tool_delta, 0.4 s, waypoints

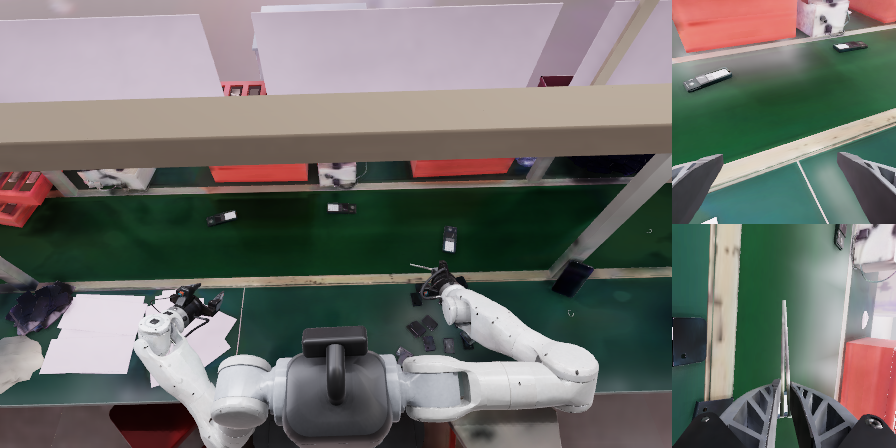R 308 1224 606, -12 63 77, -8 -77 63, 6. L -429 1179 523, 30 56 77, 93 -1 -36, 80. Camera 1354, -2 84 55, 100 2 0

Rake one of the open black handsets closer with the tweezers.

R614448496507500591494
